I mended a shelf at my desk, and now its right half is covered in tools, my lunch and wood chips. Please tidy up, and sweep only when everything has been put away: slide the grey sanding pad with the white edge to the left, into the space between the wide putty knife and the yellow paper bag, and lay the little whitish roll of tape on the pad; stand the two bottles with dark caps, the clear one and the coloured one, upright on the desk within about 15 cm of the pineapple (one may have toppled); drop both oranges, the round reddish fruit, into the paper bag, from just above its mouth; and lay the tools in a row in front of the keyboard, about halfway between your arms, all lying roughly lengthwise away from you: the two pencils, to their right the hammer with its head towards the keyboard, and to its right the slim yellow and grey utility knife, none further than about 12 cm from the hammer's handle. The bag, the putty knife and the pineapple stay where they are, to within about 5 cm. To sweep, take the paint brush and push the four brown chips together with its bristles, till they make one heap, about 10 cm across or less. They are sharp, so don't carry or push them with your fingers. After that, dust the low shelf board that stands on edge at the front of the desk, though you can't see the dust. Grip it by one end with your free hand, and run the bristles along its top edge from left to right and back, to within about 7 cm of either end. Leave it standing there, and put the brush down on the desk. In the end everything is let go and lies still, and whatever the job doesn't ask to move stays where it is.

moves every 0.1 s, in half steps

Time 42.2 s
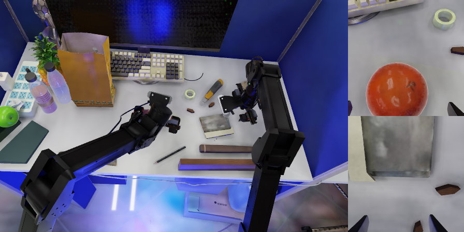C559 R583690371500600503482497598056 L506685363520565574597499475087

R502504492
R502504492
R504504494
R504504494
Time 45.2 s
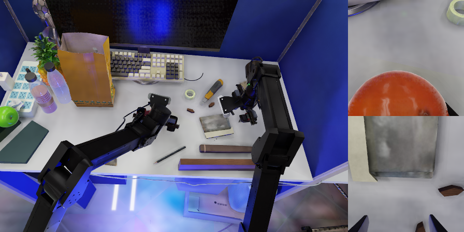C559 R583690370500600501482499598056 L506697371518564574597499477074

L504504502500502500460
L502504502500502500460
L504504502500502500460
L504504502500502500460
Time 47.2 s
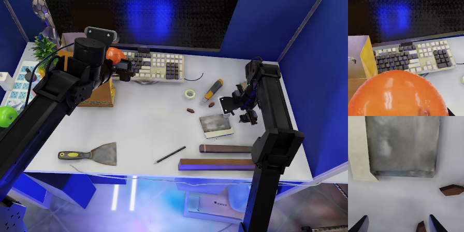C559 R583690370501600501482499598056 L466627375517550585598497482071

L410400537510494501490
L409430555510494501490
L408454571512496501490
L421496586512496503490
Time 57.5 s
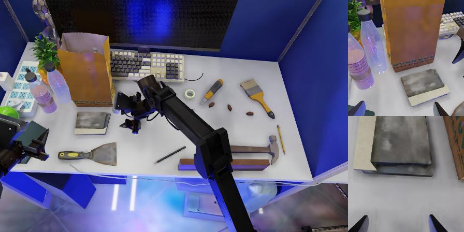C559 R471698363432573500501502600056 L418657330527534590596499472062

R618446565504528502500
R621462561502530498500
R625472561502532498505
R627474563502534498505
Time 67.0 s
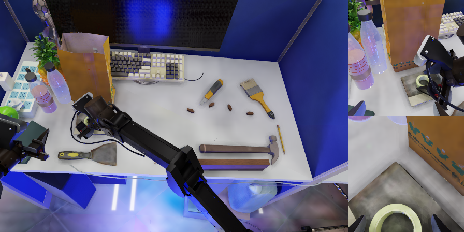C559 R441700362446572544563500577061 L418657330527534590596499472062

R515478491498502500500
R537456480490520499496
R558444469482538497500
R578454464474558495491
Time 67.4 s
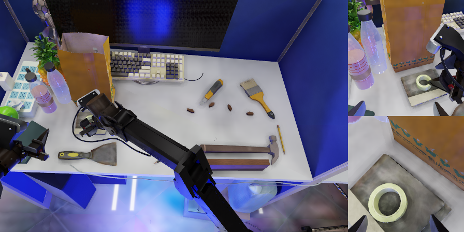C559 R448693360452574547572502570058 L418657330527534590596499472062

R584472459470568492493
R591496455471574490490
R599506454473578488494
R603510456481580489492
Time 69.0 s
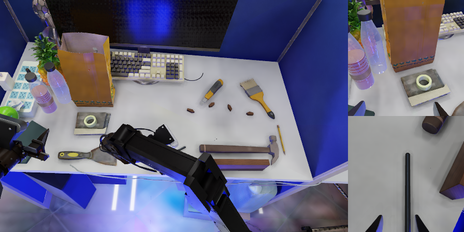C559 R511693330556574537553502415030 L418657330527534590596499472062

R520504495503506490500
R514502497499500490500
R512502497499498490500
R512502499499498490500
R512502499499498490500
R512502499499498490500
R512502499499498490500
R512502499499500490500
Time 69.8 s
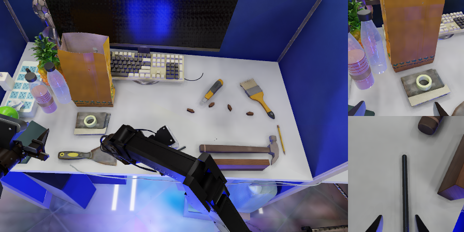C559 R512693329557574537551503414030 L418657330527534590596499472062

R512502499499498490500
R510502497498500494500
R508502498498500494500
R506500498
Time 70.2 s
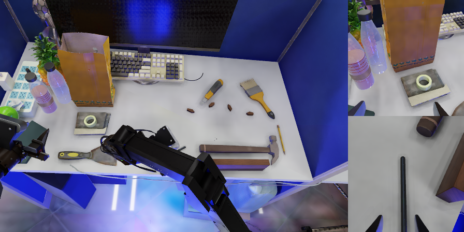C559 R512693329558573536551502414030 L418657330527534590596499472062

R506500498
R508502498
R508502498
R506502498
R506502496
R506502496498498494500
R506502498
R508502498
R508502498
R506502498
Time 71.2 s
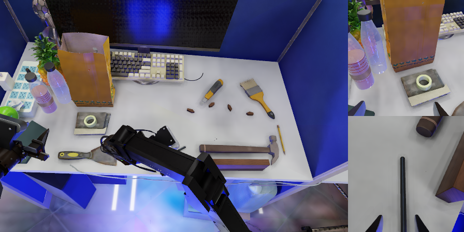C559 R512693329558573536551502414030 L418657330527534590596499472062

R506500498
R506500500
R514512503
R520524505
R529548512
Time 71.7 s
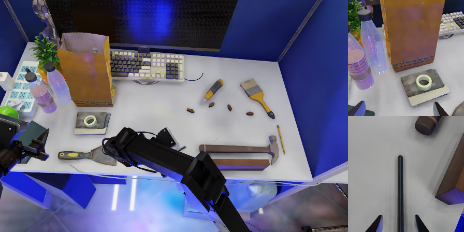C559 R514697329559572536552501414030 L418657330527534590596499472062

R539560522
R533552522
R523536517
R513520511
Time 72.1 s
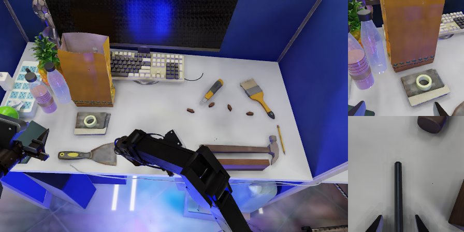C559 R519705333559573536551501414030 L418657330527534590596499472062

R510512505
R506508500498498498471
R502508496496498500471
R500508496496500500484
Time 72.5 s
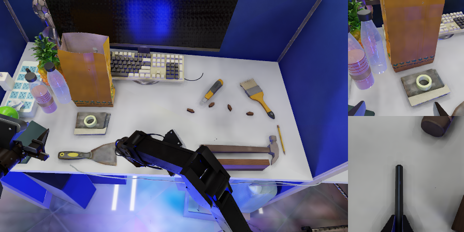C559 R520706333559571538553501415007 L418657330527534590596499472062

R500508494496500500494
R500508494496500500494
R500508494496500500494
R500494496
R500480496
R473458512492480504494
R450440527490462505494
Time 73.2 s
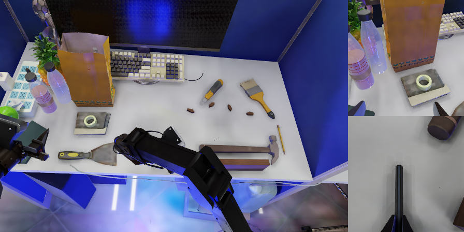C559 R517701335555573540558501418007 L418657330527534590596499472062

R421450548490440507494
R405472557490428505494
R392490562492420502494
R388494564496418498494
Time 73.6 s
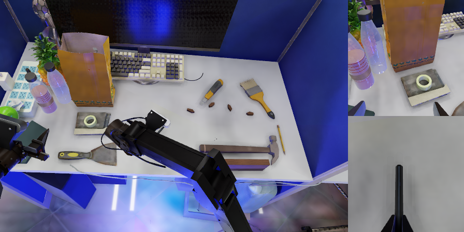C559 R500695346531577556586502449007 L418657330527534590596499472062

R388500566504418496494
R390510564508418494494
R403528557510428493494
R417542547513438491494
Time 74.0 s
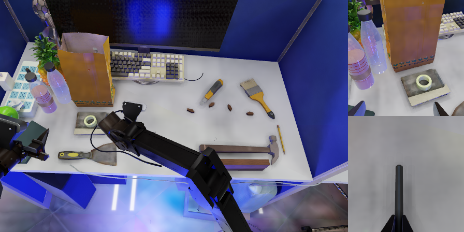C559 R481697357503573568600502493007 L418657330527534590596499472062

R450548529508460492494
R475544515504478496494
R490528507502492500494
R492522504
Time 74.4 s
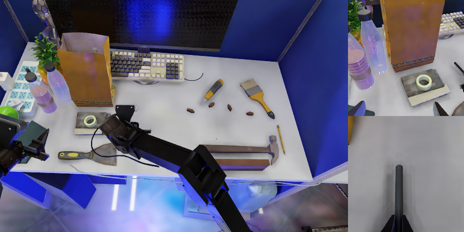C559 R477703360496571570600500506007 L418657330527534590596499472062

R496514502500498500520
R496510500500498500520
R498508500498498500515
R498508500
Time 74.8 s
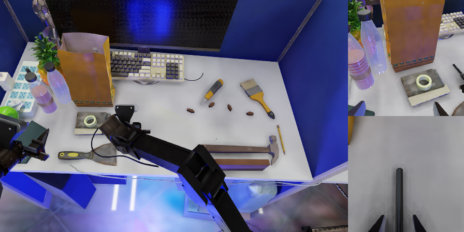C559 R477703360496571570600500506026 L418657330527534590596499472062

R498508498
R498508498
R498508500
R498504496
R498500494
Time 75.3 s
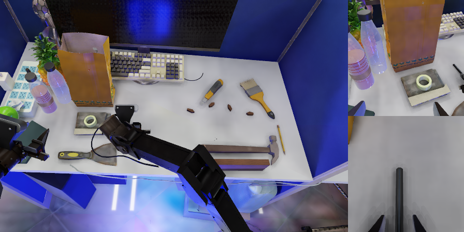C559 R477703360496571570600500506026 L418657330527534590596499472062

R498500496
hold
hold
hold
hold
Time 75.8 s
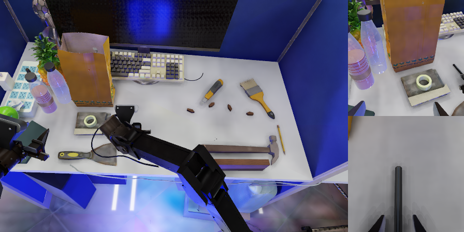C559 R477704360497572570600499506026 L418657330527534590596499472062

hold
hold
hold
R503486490
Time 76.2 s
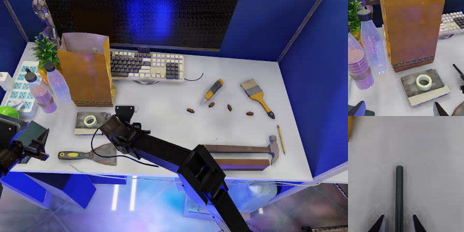C559 R477703359496572569600500506026 L418657330527534590596499472062

R505472482
R545454477494514500500
R582444471488526499500
R624452473480542499505
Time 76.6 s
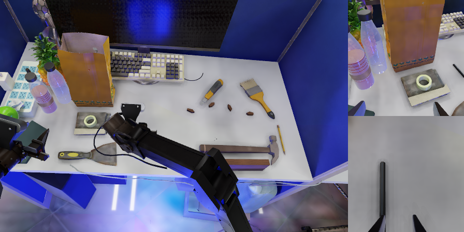C559 R483695355499575567600500501026 L418657330527534590596499472062

R647464480478550499505
R661484481476556499505
R658492475476558499500
R654498473478560501500
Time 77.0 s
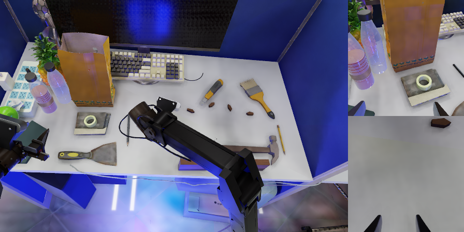C559 R514688352521583551593498464032 L418657330527534590596499472062

R654500473478562499500
R654500473478564499500
R654500471478566499500
R652500471478570499506
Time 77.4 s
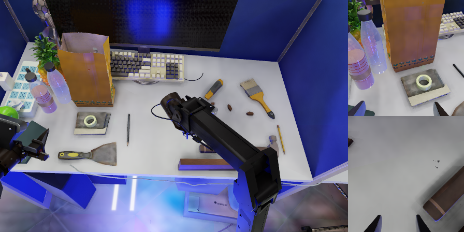C559 R543686348538588528571492430033 L418657330527534590596499472062

R652500469478572499506
R650506471480574499500
R648514468478574497500
R640524470478572497500
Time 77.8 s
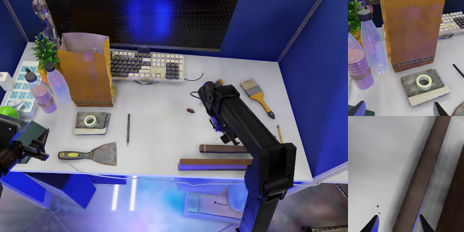C559 R571686345544590499532483407037 L418657330527534590596499472062

R630526469478568499500
R593522477484550499500
R561518481488534499500
R523512487492516500500
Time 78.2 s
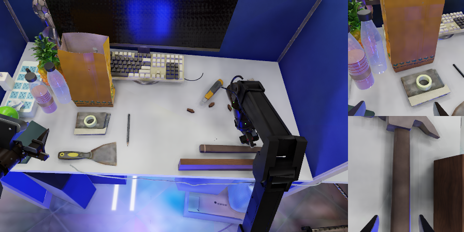C559 R588689342541589480503477403037 L418657330527534590596499472062

R507510490494506500500
R500506492494502498500
R500506494494502498500
R500506494494502498500
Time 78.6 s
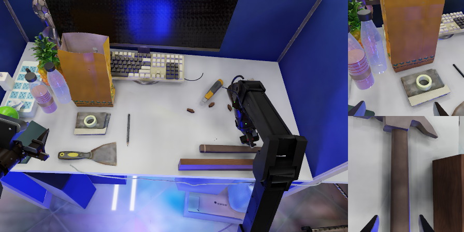C559 R588689342541589479502477403037 L418657330527534590596499472062

R500506492
R500506492
R502506492
R502506492
R502506492
R500506492
R500506492
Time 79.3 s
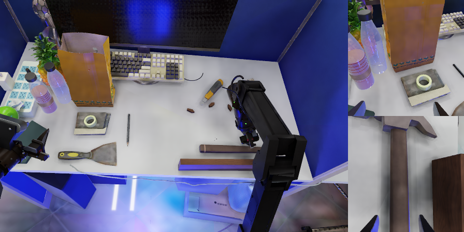C559 R588689342541589479501476403037 L418657330527534590596499472062

R502506494
R502504494
R502504494
R502504494
R502504496
R500504496
R500504496
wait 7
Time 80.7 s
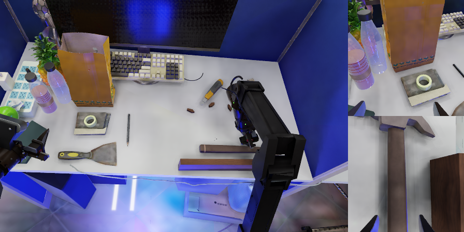C559 R588690341541588477501475403037 L418657330527534590596499472062

hold
hold
R504514498
R508526494
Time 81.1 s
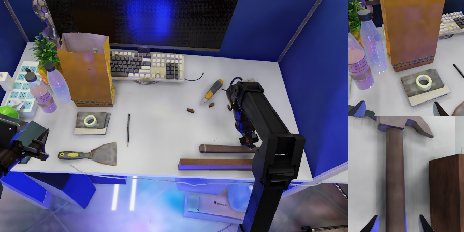C559 R588692340542588476501473404037 L418657330527534590596499472062

R516550495
R520566495
R522558499
R516542503
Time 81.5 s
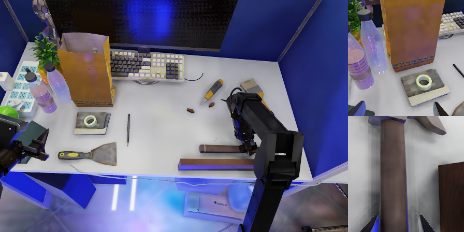C559 R591702338542588476500473404037 L418657330527534590596499472062

R508522504
R506514504
R504506504502498502463
R504504502500498502463
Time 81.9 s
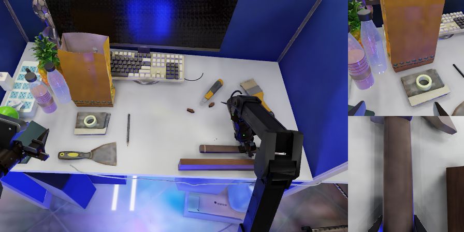C559 R592704338541588477501474403027 L418657330527534590596499472062

R502502500500498502475
R502500500500498502475
R502500502500498500475
R502480504
R500458506502496502490
R470438536502478502490
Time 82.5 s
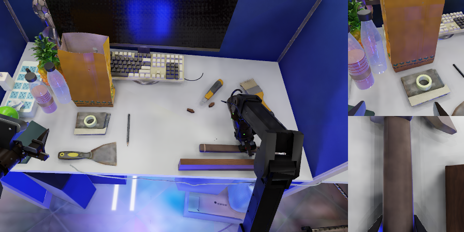C559 R591702339540589477503474404027 L418657330527534590596499472062

R446424567504460500490
R415432589506442500490
R399450588502432500490
R388464572500430498490
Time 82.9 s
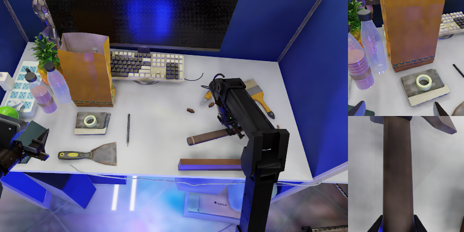C559 R576694353542591492531477408027 L418657330527534590596499472062

R380468563502428496490
R373474555504428494490
R371476553506430494490
R371476553508434494490
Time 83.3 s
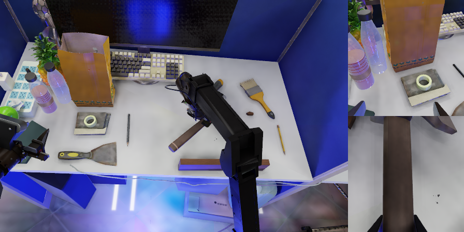C559 R550693362540591509568477431027 L418657330527534590596499472062

R369472557512436495490
R369474551512436495490
R367474545512436493490
R364482526512436493490
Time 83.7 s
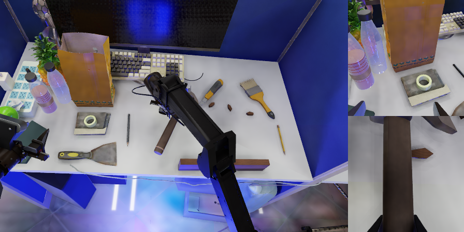C559 R524694369532591525590478463027 L418657330527534590596499472062

R363490512514436493490
R370500499514440495490
R378504495518446497490
R422506506518466501490
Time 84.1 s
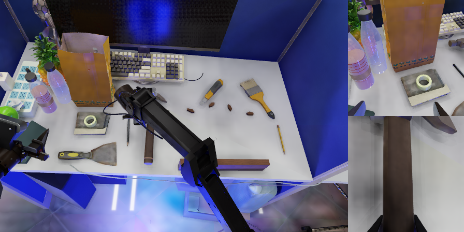C559 R499699366522590537597476500027 L418657330527534590596499472062

R461510516516482501490
R497504524512496501490
R507500524510500501490
R505498514506500500490
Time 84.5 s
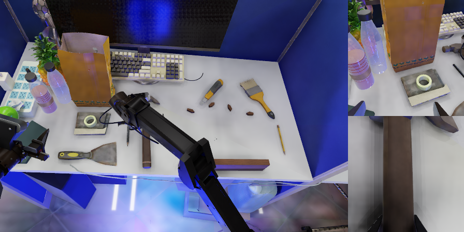C559 R494704365520589541597475507027 L418657330527534590596499472062

R507502512504500498490
R507502512504502498514
R507502512504502498512
R507502512504502498511
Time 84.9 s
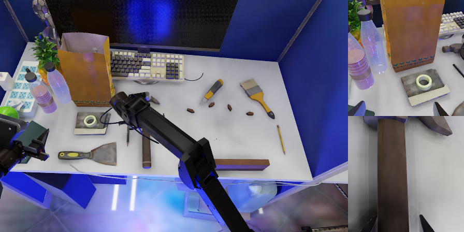C559 R495704366522588542596473506038 L418657330527534590596499472062

R500504508
R498502506
R498504504
R496492500
R494482498
R494484498
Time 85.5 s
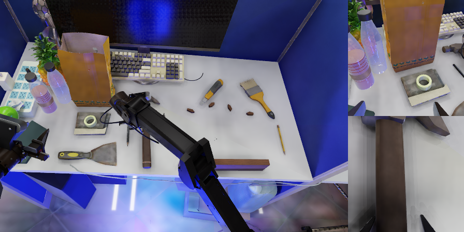C559 R495703365523588542596472506039 L418657330527534590596499472062

R496486502
R496492504
R496492504
R496494504
R498494504
R498494504
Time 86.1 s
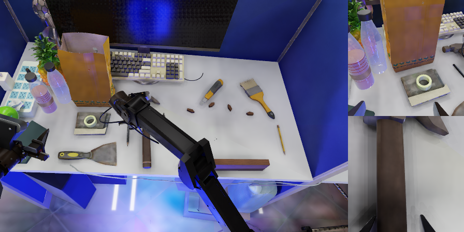C559 R495703365523588542596472506039 L418657330527534590596499472062

R496494504
R496490506
R496490506
R496490506
R496490506
R496490506
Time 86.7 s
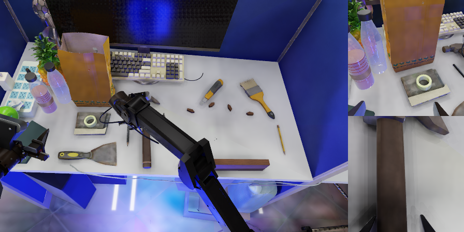C559 R495703365523588542596472506039 L418657330527534590596499472062

R496492506
R496494504
R498496502
hold
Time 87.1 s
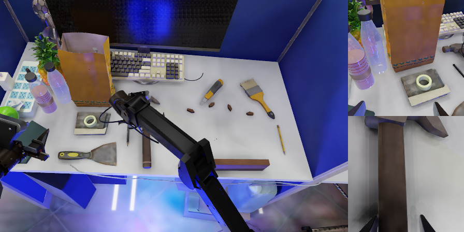C559 R495702365522588542596473506039 L418657330527534590596499472062

hold
R498498502
R496498502
R498498502
R498496502
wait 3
R496482498
R496468492
R530446508504510504500
R563430528508522508500
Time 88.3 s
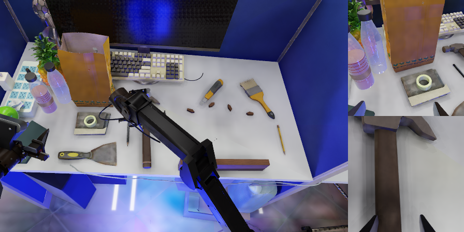C559 R497696366522588543597475503039 L418657330527534590596499472062

R599436554513534511505
R624458569516540509505
R628480575516540509505
R622488577518538509500
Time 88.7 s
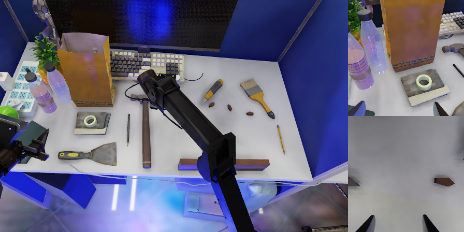C559 R516689377526586544596480481044 L418657330527534590596499472062

R620488577520538509500
R622488577520538509500
R622494577520538507500
R622502579522538507500
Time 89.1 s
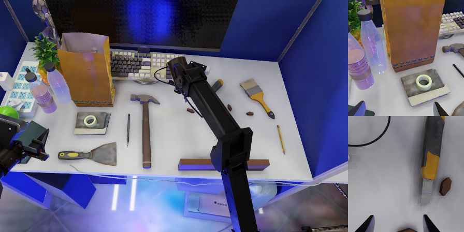C559 R542686393533582547588491453045 L418657330527534590596499472062

R612522571518534505500
R604532566516530505500
R573528550514522503500
R548520535510514503500
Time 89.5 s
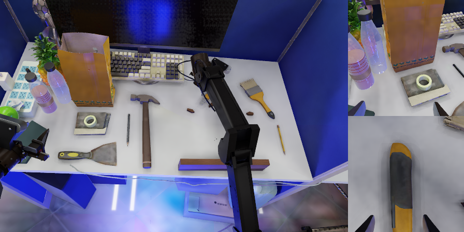C559 R561691403540579547578498437045 L418657330527534590596499472062

R521508517506508500500
R502504508
R498504504
R498506504
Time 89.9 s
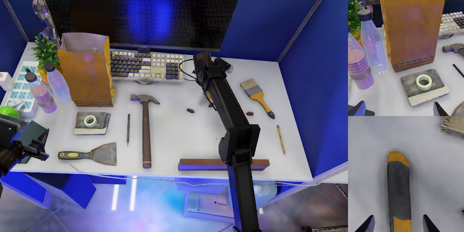C559 R562691405540578548577500436045 L418657330527534590596499472062

R500506502
R500506500
R500506500
R502506500
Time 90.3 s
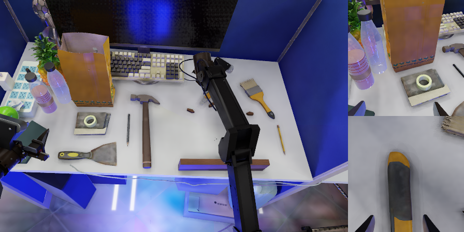C559 R562691405540578548577500436045 L418657330527534590596499472062

R500506500
R500506500
R500506500
R500506500
R500506500
R500506500
